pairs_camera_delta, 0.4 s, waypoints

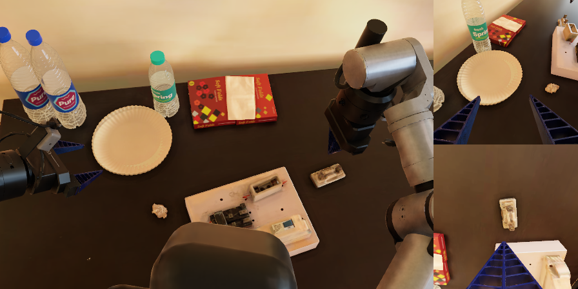R 250 14 1007, -4 50 86, 31 83 -47, 0. L -268 31 974, 68 -18 71, 61 68 -41, 77. Camera 994, 0 -49 -87

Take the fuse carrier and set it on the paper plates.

R: position x=+14 y=+8 z=+15 grip=+53 | L: rotation rx=+0.0 ry=-0.1 rz=+0.1 grip=-1
